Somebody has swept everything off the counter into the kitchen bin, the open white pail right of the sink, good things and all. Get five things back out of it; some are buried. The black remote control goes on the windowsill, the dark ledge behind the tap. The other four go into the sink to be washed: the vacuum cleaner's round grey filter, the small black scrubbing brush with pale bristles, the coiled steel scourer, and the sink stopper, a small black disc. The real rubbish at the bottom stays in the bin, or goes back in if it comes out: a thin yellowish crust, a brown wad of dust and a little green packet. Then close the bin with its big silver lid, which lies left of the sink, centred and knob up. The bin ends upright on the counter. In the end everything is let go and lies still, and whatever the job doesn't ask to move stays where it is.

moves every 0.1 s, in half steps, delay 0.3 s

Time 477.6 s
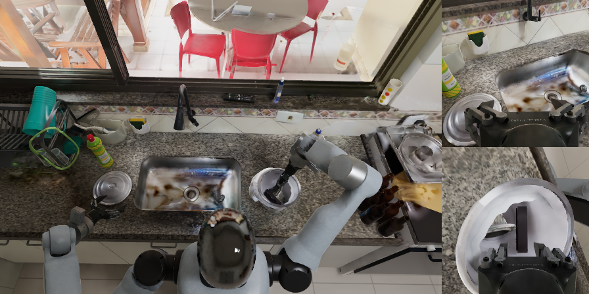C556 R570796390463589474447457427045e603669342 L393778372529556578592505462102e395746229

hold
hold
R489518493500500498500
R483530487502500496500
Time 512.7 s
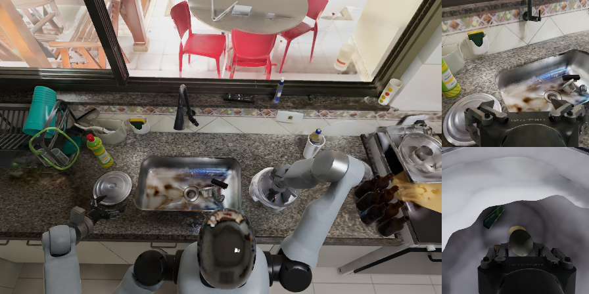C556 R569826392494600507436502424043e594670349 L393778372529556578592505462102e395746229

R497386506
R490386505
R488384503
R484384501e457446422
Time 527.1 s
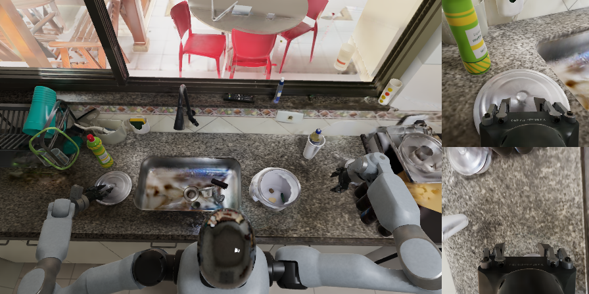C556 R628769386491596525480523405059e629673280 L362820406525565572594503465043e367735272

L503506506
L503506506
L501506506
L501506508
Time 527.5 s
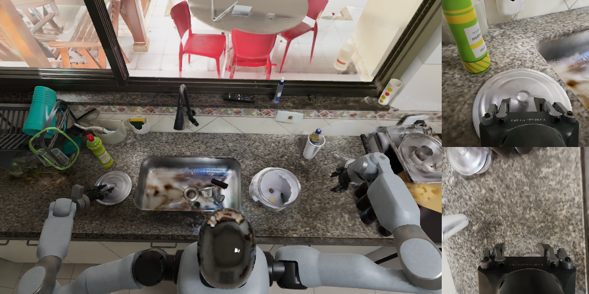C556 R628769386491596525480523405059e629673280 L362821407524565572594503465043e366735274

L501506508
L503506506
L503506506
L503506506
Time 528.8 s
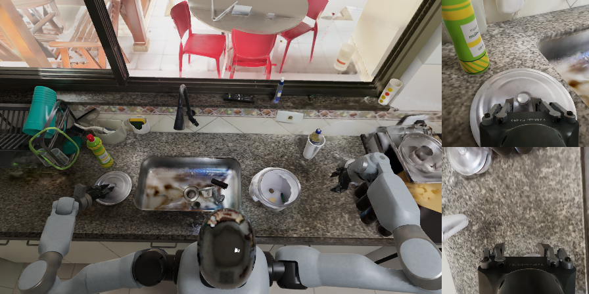C556 R628769386491596525480523405059e629673280 L363824409525565572594503465031e366734277

L500500500500500500480
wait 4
L528470496500504500490
L555440491500508500490
L584426495502512498490
L598434493502514498490
L601440487500514498490
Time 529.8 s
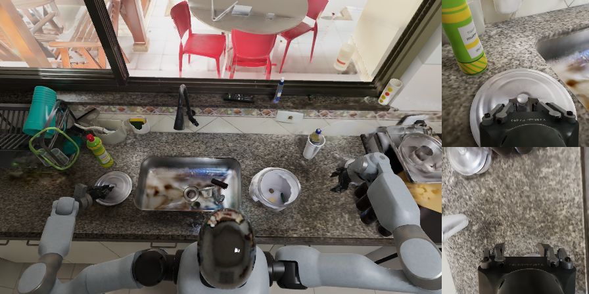C556 R628769386491596525480523405059e629673280 L365821408525566571593503464021e366735275

L601440487500516500490
L601438489502516500490
L599440487502516500490
L597442485500516500490e499486494
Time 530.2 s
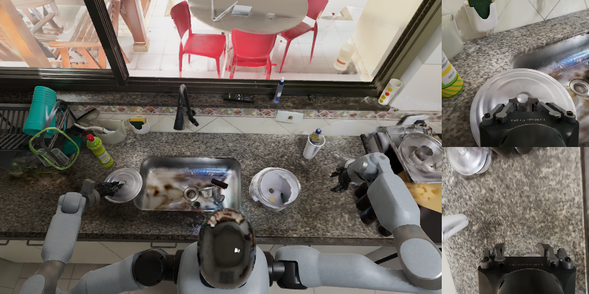C556 R628769386491596525480523405059e629673280 L383808406532566568590502456021e368736268

L597440487500514500490e498480500
L597442487500514500490
L599442485500516500490
L599442485500516500490
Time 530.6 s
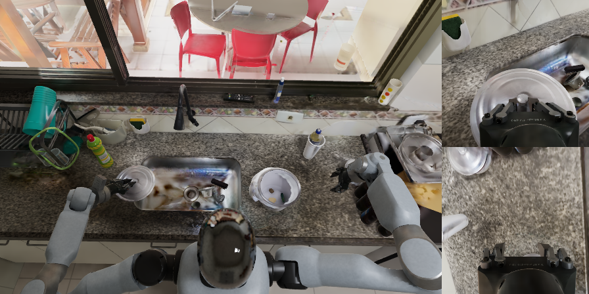C556 R628769386491596525480523405059e629673280 L402796403539565565585502447021e369736266

L599440487502516500490
L597440487502516500490e490472525
L595440487500514500490e489446529
L593446484500514502490
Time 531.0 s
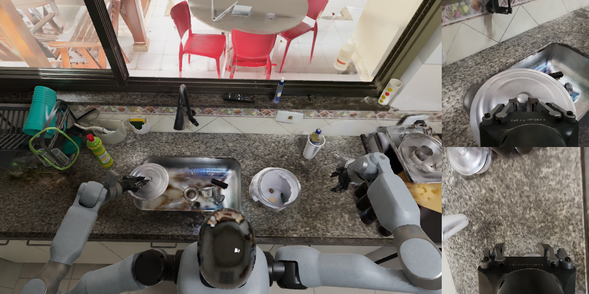C556 R628769386491596525480523405059e629673280 L421785400545566560579502439021e368734268

L595448482500516502490
L557470489500510502490
L518492496
hold
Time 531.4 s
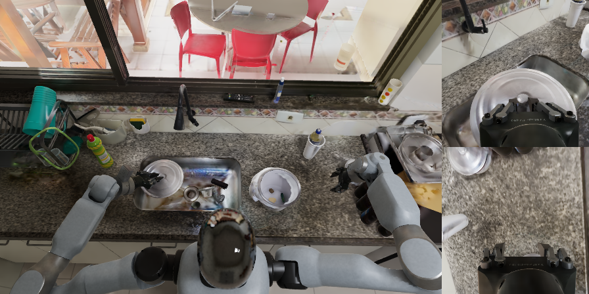C556 R628769386491596525480523405059e629673280 L441773398552565556573502431021e366726273

hold
hold
L504498504e498502504
L519496512502502496490e496506518
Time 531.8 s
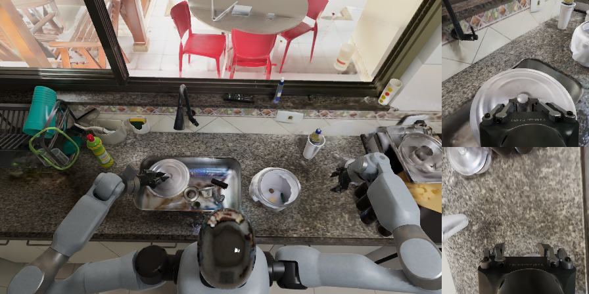C556 R628769386491596525480523405059e629673280 L446771397553565555570503429021e366722276

L542492522503506492490e492512541
L561488535505506490490e491518561
L582482545505508488490e491520581
L601478549505512486490e495522601
L617474552505512484490e502520614
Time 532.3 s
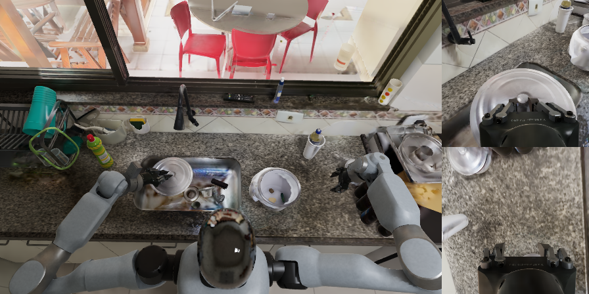C556 R628769386491596525480523405059e629673280 L451770400556563555569502428021e365724282

L631472549505512484490e511516624
L646474541503514484490e522512633
L656474534501514486490e537508641
L665478523499514488490e551500644
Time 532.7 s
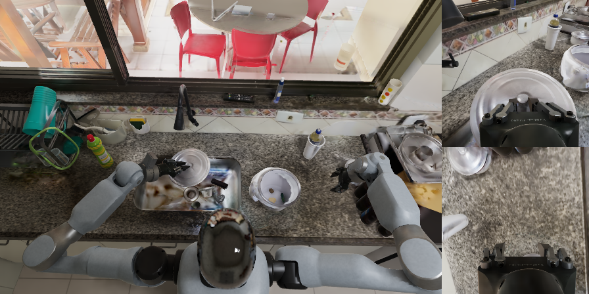C556 R628769386491596525480523405059e629673280 L469766409564556552564497424021e364727299

L670482511499514492490e565490643
L671490499498514496490e581482637
L669496485498512500490e592474630
L662506475498512504490e603466619
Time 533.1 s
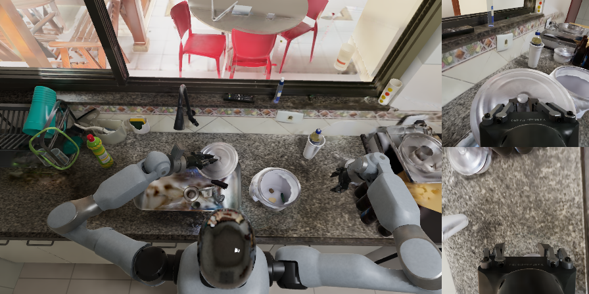C556 R628769386491596525480523405059e629673280 L506761415575549545555491417021e373728331

L653514462499512508490e612460605
L639522458499508510490e616458590
L626528453499506514490e617456574
L608534450501506516490e616456560
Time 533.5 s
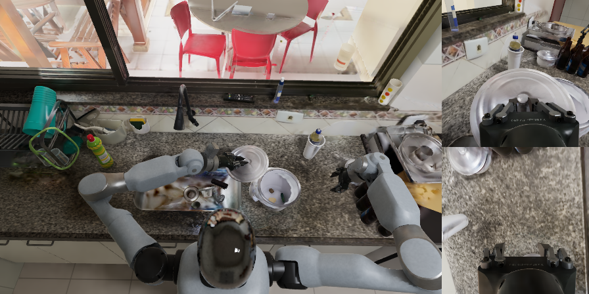C556 R628769386491596525480523405059e629673280 L540762411578551536547490412021e393723357

L592532454503506514490e608458545
L574536457503504514490e597462532
L559532463505502514490e586468522
L546526470505502512490e571474514
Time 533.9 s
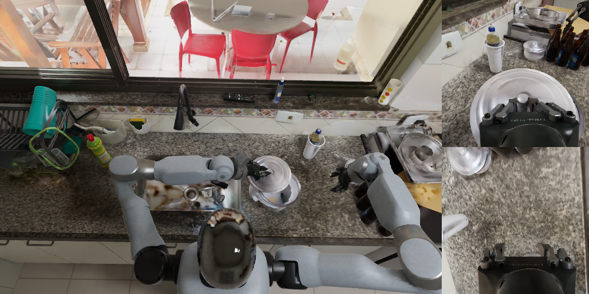C556 R628769386491596525480523405059e629673280 L564768400574559532543495410021e416715372

L532518479503500508490e551482508
L517510492502500504490e530488503
L508504499e512494501
L502500504
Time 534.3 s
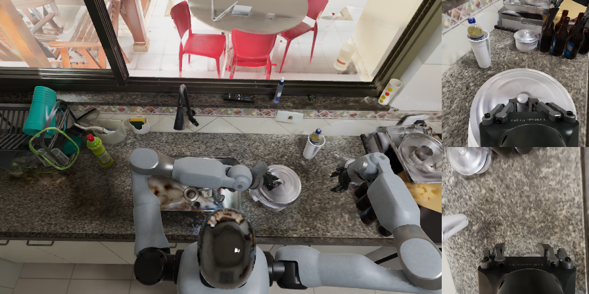C556 R628769386491596525480523405059e629673280 L575775392569565532541501409021e432709376

hold
L502498502
L502498502
L502498502
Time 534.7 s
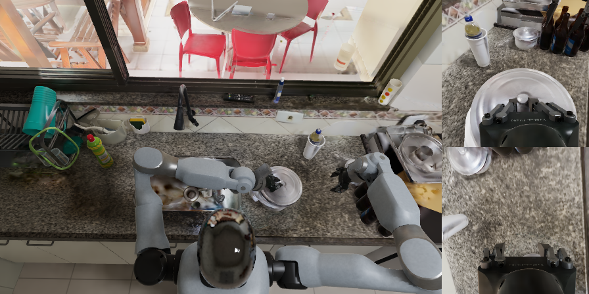C556 R628769386491596525480523405060e629673280 L577776391568566533541503409021e435708377

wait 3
L502504500
L502510500
L500512500e508484497
L498514500e508478495
L498510502
L500512500
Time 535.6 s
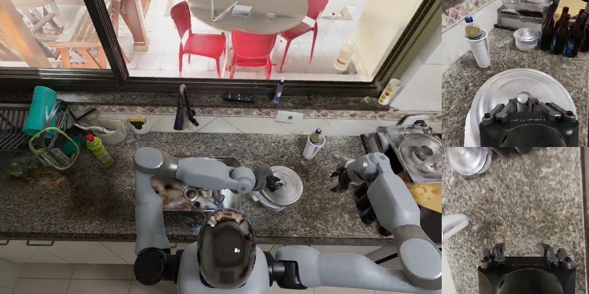C556 R628769386491596525480523405060e629673280 L577777392568565533541503409021e435708377

L500510500
L500512498
L500510500e506490499
L500510500e508488497
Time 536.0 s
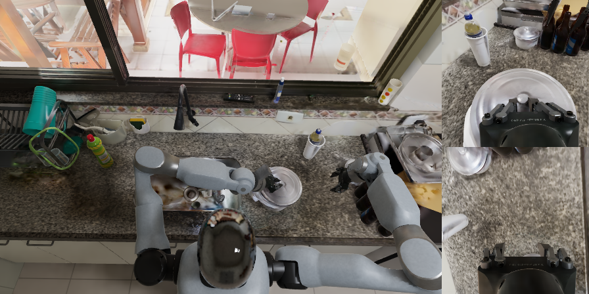C556 R628769386491596525480523405060e629673280 L577779392568565533541503409021e436705376

L498510500
L500512500
L500510500
L500510498
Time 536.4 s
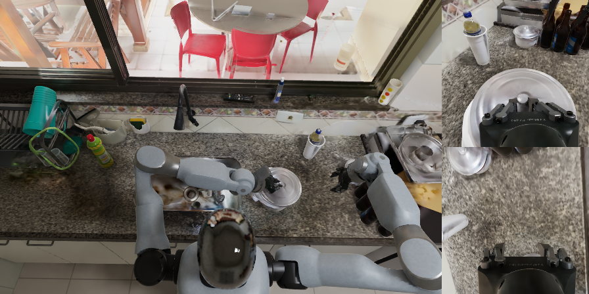C556 R628769386491596525480523405060e629673280 L577781392568565533541503409021e437704376

L500506500
L500504500
L500504498
L498504498
